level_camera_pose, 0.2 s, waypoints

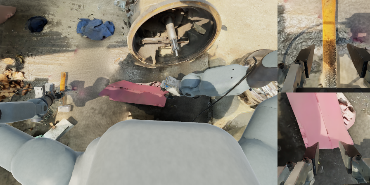R 160 1075 246, -24 97 11, 38 -1 92, 33. L -492 1124 268, -2 87 50, 100 0 4, 53. Camera 1187, 0 97 22, 100 0 0
R540769312476597511538499592033 L377781317498587550600500504053

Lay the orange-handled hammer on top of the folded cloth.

R544769310477597511541499591034 L377783317498587550600500504053
